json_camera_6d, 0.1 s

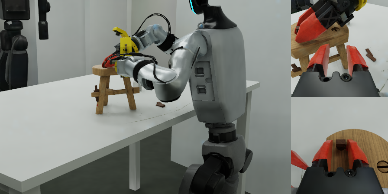R -130 -109 1290, -75 57 -34, -47 -11 87, 21. L -65 -97 1260, -7 -5 100, 100 -1 7, 25. Camera 352, 1 -97 -23
{"right": {"position": [-0.130, -0.109, 1.290], "rotation": [-0.457, -0.817, -0.351, -0.473, -0.111, 0.874], "gripper": 0.021}, "left": {"position": [-0.065, -0.097, 1.260], "rotation": [-0.008, -0.999, -0.050, 0.998, -0.012, 0.068], "gripper": 0.025}}

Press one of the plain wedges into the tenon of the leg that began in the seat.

{"right": {"position": [-0.131, -0.111, 1.291], "rotation": [-0.450, -0.821, -0.350, -0.468, -0.117, 0.876], "gripper": 0.027}, "left": {"position": [-0.065, -0.097, 1.260], "rotation": [-0.009, -0.999, -0.051, 0.998, -0.012, 0.069], "gripper": 0.025}}
